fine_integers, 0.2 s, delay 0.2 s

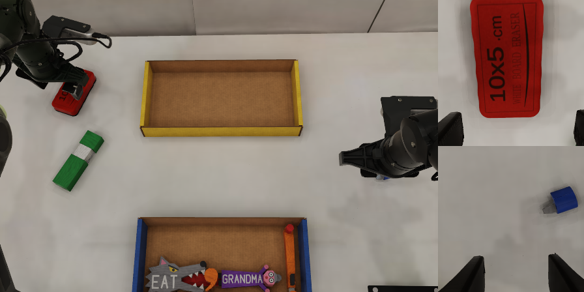R 268 -271 128, 17 0 -99, -1 -100 0, 40. L 463 330 75, 1 0 -100, -33 -94 0, 75. Camera -9 -11 857, 40 2 -92, 0 -100 -2
26756,-27062,12806,31255,-85,2710,3952,46308,32994,7526,-30946,5293,-75,7503

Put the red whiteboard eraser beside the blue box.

26759,-27057,12833,31257,-94,2696,3974,46415,33388,7311,-30951,5160,-201,7576
